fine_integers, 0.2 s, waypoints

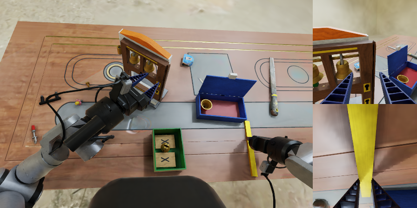R 306 -499 17, 37 -6 -93, 15 99 0, 22. L 461 -50 245, 69 -73 0, -73 -69 0, 49. Camera 141 -7 723, 43 -10 -90, -5 -99 9
30569,-49882,1656,2099,27456,-452,2168,46140,-4962,24481,17393,-7529,17436,4901

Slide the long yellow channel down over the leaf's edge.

30569,-49879,1655,2103,27463,-452,0,46144,-4978,24479,17380,-7529,17442,4966
